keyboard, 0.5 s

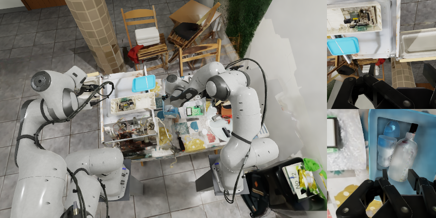R 35 1220 717, -1 100 9, -100 0 -8, 45. L -400 737 507, 0 87 49, -100 3 -6, 88. Camera 1330, -2 88 47, 100 2 0

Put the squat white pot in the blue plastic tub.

R> x1
